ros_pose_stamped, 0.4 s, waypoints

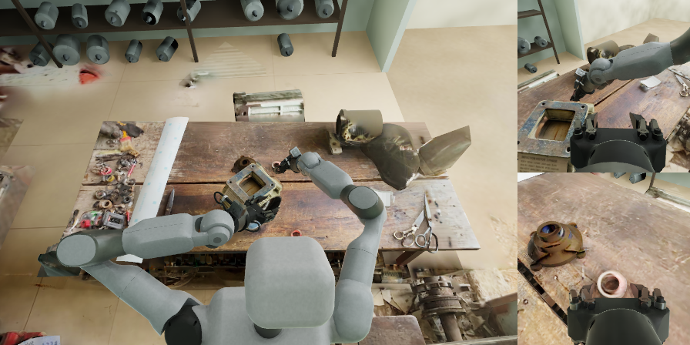R 768 -83 13, 49 41 -77, 64 -77 0, 68. L 392 -32 332, 58 -58 -57, -71 -71 -1, 62. Camera -96 3 1285, 55 1 -84, -3 -100 -3
right_pose: {position: {x: 0.7679, y: -0.0832, z: 0.0131}, orientation: {x: -0.884, y: -0.322, z: -0.320, w: 0.116}}
right_gripper: {position: 0.0677}
left_pose: {position: {x: 0.3917, y: -0.0321, z: 0.3321}, orientation: {x: 0.819, y: -0.341, z: 0.427, w: 0.175}}
left_gripper: {position: 0.0615}

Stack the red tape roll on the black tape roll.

right_pose: {position: {x: 0.6917, y: -0.1477, z: 0.1119}, orientation: {x: -0.884, y: -0.322, z: -0.319, w: 0.116}}
right_gripper: {position: 0.0680}
left_pose: {position: {x: 0.3920, y: -0.0323, z: 0.3321}, orientation: {x: 0.819, y: -0.341, z: 0.427, w: 0.175}}
left_gripper: {position: 0.0621}
